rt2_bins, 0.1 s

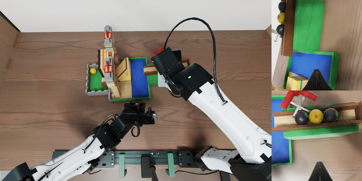R 333 -96 245, 54 -12 -83, -3 -99 12, 0. L 234 14 150, 68 -52 -51, -68 -19 -71, 0. Camera 60 37 806, 34 2 -94, 0 -100 -2

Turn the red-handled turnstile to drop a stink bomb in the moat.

0 135 133 126 128 126 125 255 125 127 127 126 129 124 255
